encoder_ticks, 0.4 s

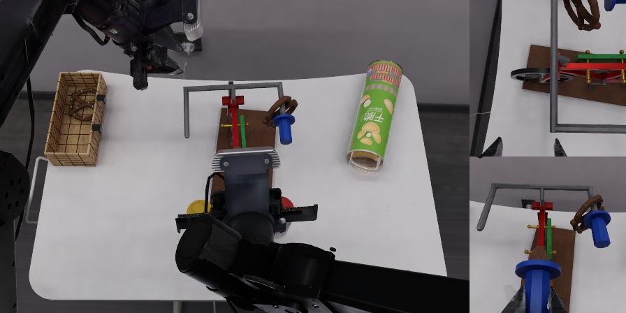R joints 70 90 57 -20 53 46, 258 -11 237, 87 6 -50, 7 -100 0, 17. L joints -16 127 130 -76 29 67, 446 87 254, 6 -55 -84, -100 -6 -3, 35. Camera 2 0 866, 42 0 -91, 0 -100 0
2843,3071,2699,1822,2655,2569,17,1866,3488,3528,1180,2382,2812,35

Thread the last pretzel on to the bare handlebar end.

2866,2878,2550,1743,2669,2608,0,1960,3600,3665,1036,2233,2952,48
